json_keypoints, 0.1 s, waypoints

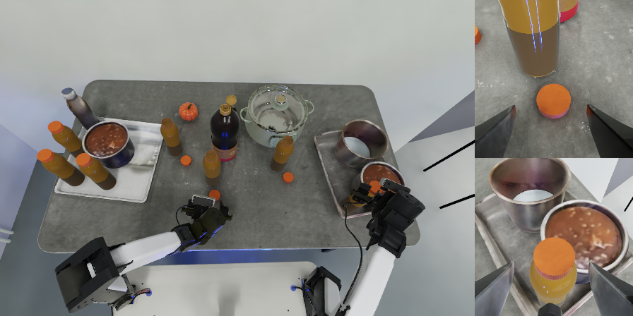R 255 -470 226, 70 -37 -61, -46 -89 0, 65. L 285 35 63, 77 -16 -62, -21 -98 -1, 61. Camera 6 0 949, 45 -6 -89, -3 -100 5
{"right": {"points": [171.5, -426.3, 300.3, 274.9, -432.9, 226.4, 235.7, -507.9, 226.6]}, "left": {"points": [193.1, 53.8, 138.4, 276.3, -4.9, 63.1, 293.5, 74.4, 63.9]}}

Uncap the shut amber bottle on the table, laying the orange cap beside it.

{"right": {"points": [191.4, -438.7, 282.2, 294.9, -447.0, 208.9, 255.4, -520.7, 209.2]}, "left": {"points": [193.6, 54.3, 138.8, 276.2, -5.2, 63.2, 293.6, 74.5, 63.6]}}
